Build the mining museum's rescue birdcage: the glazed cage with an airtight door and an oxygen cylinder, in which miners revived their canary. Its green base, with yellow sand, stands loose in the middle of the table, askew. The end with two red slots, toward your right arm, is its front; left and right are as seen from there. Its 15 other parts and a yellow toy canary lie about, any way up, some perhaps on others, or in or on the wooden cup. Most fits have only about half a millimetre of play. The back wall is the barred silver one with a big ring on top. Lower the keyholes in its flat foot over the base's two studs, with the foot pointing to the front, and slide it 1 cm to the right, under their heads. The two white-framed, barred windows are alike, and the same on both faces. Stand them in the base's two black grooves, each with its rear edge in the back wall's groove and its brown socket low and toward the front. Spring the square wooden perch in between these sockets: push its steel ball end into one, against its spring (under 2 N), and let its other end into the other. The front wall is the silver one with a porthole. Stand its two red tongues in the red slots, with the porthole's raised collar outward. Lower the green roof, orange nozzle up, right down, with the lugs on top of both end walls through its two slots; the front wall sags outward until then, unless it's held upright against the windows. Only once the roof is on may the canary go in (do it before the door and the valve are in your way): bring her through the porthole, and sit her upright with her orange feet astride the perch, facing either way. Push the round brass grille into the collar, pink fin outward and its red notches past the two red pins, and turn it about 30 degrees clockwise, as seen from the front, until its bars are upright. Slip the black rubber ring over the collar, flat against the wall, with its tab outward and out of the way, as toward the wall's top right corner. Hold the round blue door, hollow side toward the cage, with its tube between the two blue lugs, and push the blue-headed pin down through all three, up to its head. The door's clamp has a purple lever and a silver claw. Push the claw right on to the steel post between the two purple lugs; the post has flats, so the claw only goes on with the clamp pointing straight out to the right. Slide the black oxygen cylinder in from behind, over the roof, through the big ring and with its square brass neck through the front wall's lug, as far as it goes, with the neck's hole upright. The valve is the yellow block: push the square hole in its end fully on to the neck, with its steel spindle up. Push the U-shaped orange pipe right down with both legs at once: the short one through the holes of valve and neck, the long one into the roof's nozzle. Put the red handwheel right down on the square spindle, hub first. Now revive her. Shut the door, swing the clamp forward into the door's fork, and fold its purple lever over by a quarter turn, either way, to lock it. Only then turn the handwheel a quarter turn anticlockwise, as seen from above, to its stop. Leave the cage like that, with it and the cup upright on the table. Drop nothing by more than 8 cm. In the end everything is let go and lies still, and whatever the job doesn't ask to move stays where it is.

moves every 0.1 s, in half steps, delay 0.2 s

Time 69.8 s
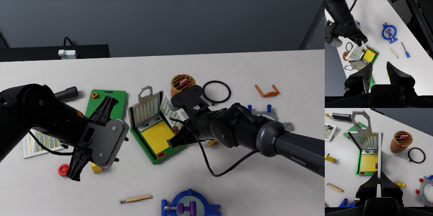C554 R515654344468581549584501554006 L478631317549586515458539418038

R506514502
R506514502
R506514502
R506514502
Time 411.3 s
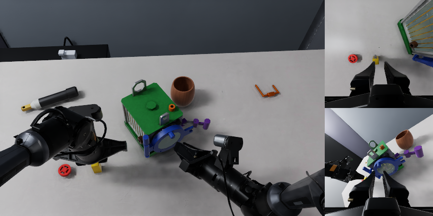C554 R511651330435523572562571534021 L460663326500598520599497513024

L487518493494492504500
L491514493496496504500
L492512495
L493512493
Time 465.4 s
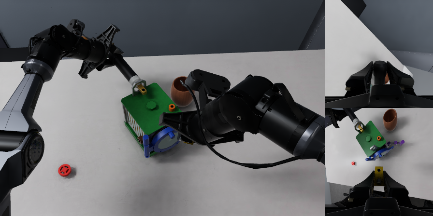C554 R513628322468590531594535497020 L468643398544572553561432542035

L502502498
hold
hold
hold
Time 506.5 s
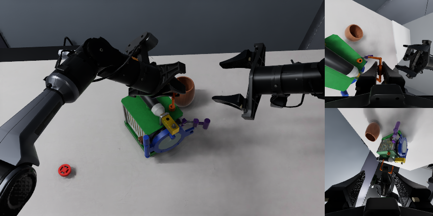C554 R532618352423550540476535410076 L511627352574565519568429482012

L489514489
L493518491
L492522495
L494518500
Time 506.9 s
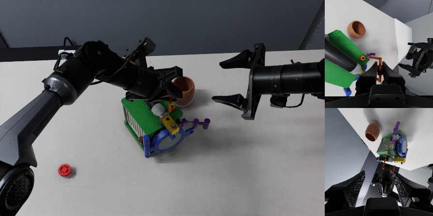C554 R532618352423550540476535410076 L509629350573567517569429484012

L494510502
L496504502
L496504502
L496502502
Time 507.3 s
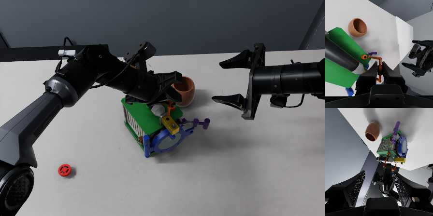C554 R532618352423550540476535410076 L509631350572567516569430483012

L496502502
hold
hold
hold
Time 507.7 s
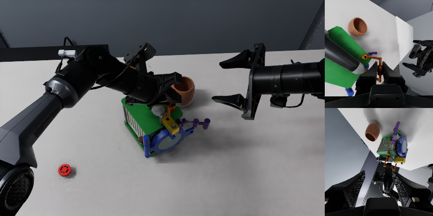C554 R532618352423550540476535410076 L509632349572567516569430483012

hold
hold
hold
hold
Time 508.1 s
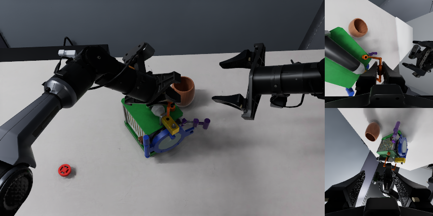C554 R532618352423550540476535410076 L508632350572567517569429483012

hold
L502504498498498500490
L502508496498496500490
L502510498
L502508498
L504502496
L504500496
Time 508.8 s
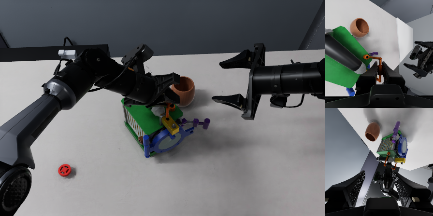C554 R532618352423550540476535410076 L508633350572567518569429485012

L504500496
L504500498
L504500498
L504500498
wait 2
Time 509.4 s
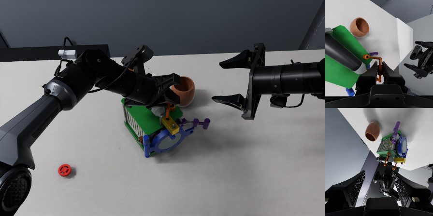C554 R532618352423550540476535410076 L508633350572567518569429485012

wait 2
L498500500
L498502500
L498504500
L496506500
L496508500
L496510500
L496508502
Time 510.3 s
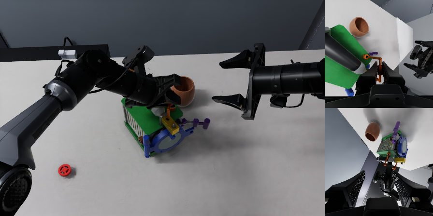C554 R532618352423550540476535410076 L509634349572567517569429485012

L496510502
L496510502
L496512502
L496510502
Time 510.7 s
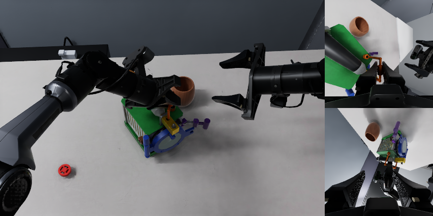C554 R532618352423550540476535410076 L509634349572567518569429485012

L496510504
L496510502
L496510502
L496510504
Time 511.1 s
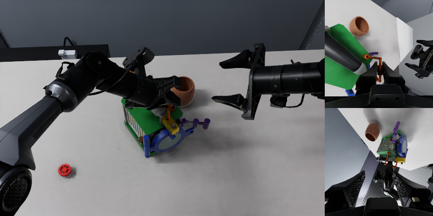C554 R532618352423550540476535410076 L509635349572567518569429485012

L496508504
L496508502
L498508502
L498506502
L498504502
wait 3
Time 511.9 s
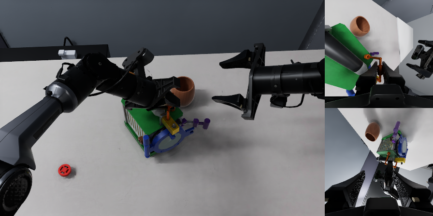C554 R532618352423550540476535410076 L508635349572567518569429485012

L500502500
L500504500
L500506500
L498506500
L498508500
L498508500498498500490
L498510500
L498512500
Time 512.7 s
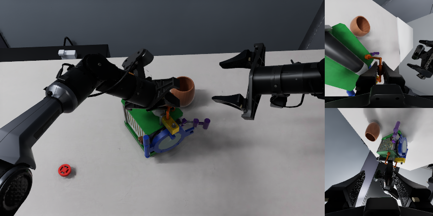C554 R532618352423550540476535410076 L508636350573566517569429485012

L498514502
L498516502
L498518500
L498520500
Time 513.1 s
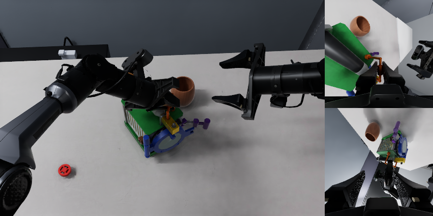C554 R532618352423550540476535410076 L508636350573566518568428486012

L498520500
L498518502
L498512502
L498510500
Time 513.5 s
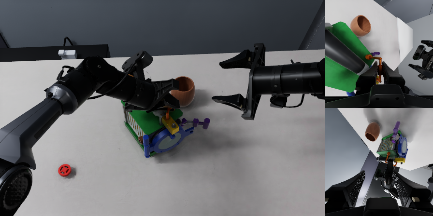C554 R532618352423550540476535410076 L508638350573566518568428486012

L500508500
L498508500
L498508500
L498508500
L498508500
L500506500
L498506500500500500514
L498506500500500500510
L498506500500500502506
L502494500
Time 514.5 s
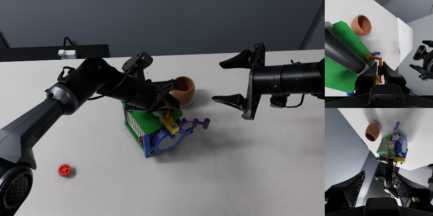C554 R532618352423550540476535410076 L508639350573566518569429486018

L502494500
L500494500
L494484498
L488474497500502498500
L468458495502500498500
L450442494
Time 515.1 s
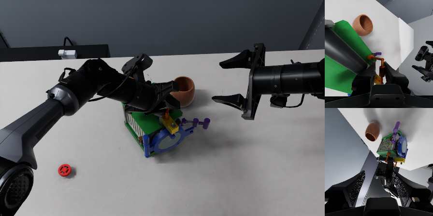C554 R532618352423550540476535410076 L508639350572567518569429487021

L427450490507492507500
L415468485511484513500
L429484482509484515500
L429496484511482515500
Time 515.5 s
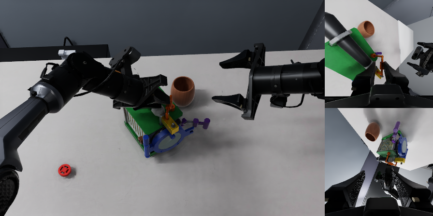C554 R532618352423550540476535410076 L499634350570568521571431487021

L427502486513480517500
L425506486515478517500
L421510486517478519500
L419514484517478519500
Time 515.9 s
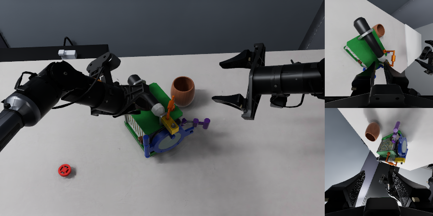C554 R532618352423550540476535410076 L487636346561574530579439491021

L417516483516478521500
L443506489513486513500
L445508488513486513500
L439514483513486515500
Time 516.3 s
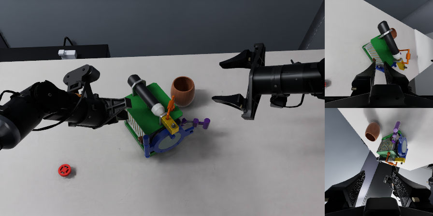C554 R532618352423550540476535410076 L474640343547578541586449496021

L426522478515484519500
L445512486513488515500
L443514485513488515500
L439518481515488517500
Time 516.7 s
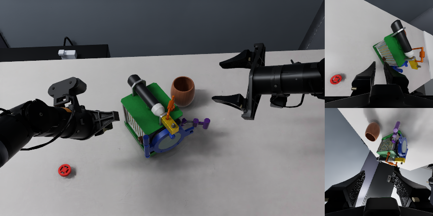C554 R532618352423550540476535410076 L465645339537580547591458500021

L430526474516488521500
L445516484513490515500
L447516484515492515500
L443520479517494517500
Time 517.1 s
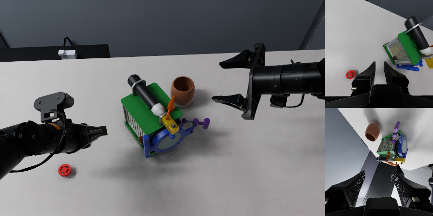C554 R532618352423550540476535410076 L455650335526581553595468503021

L434528471518494522500
L451518480515496517500
L454518478517498517500
L454520476519500520500
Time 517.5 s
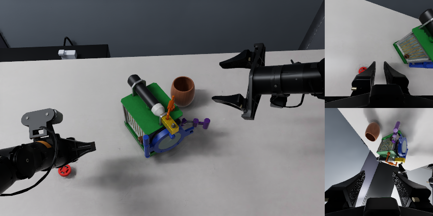C554 R532618352423550540476535410076 L446656330515580558597478505021

L452524472519502520500
L460518479517504517500
L473512482519508514500
L481508484519510512500
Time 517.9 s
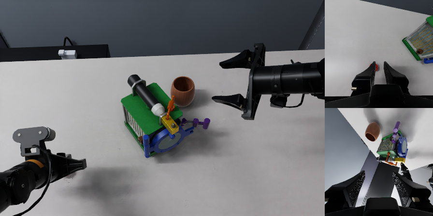C554 R532618352423550540476535410076 L438662325507577563599488503021

L489506487519510508500
L493504491518510505500
L494500494516508505500
L494502494514506503500
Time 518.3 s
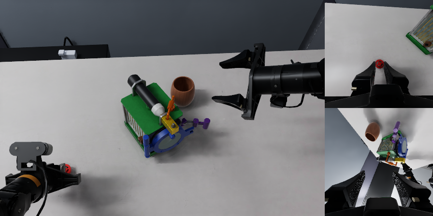C554 R532618352423550540476535410076 L435666322505573568600496497021

L500504494514510503500
L508504495516514503500
L510502495514514501500
L508500499510510501500
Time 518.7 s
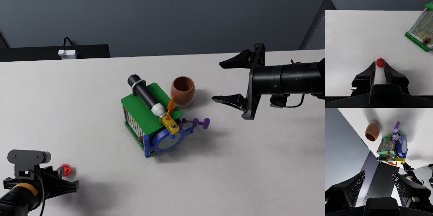C554 R532618352423550540476535410076 L434667321507568573600498492021

L504498500506504500500
hold
hold
hold
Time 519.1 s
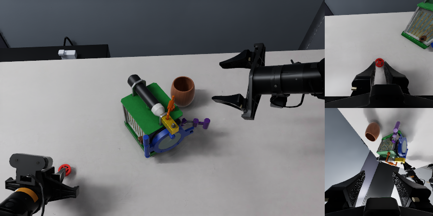C554 R532618352423550540476535410076 L435667320510565575599500486021

L500498500502498498530
L502498500502498498530
L502498500500500498517
hold
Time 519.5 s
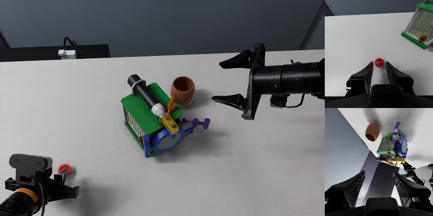C554 R532618352423550540476535410076 L435667320510565576599500487041

hold
hold
hold
L500510506
